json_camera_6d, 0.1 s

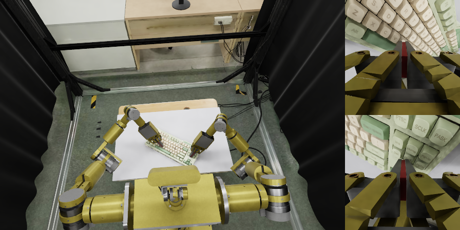R 127 266 1307, -44 71 55, 90 38 23, 0. L -76 203 1340, 51 66 55, 85 -46 -25, 0. Camera 1312, -2 -51 -86
{"right": {"position": [0.127, 0.266, 1.307], "rotation": [0.046, -0.595, 0.803, 0.896, 0.380, 0.230], "gripper": 0.000}, "left": {"position": [-0.076, 0.203, 1.340], "rotation": [-0.086, -0.593, 0.800, 0.854, -0.458, -0.247], "gripper": 0.000}}

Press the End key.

{"right": {"position": [0.127, 0.269, 1.311], "rotation": [0.042, -0.597, 0.801, 0.895, 0.378, 0.235], "gripper": 0.000}, "left": {"position": [-0.078, 0.200, 1.340], "rotation": [-0.088, -0.592, 0.801, 0.854, -0.460, -0.246], "gripper": 0.000}}
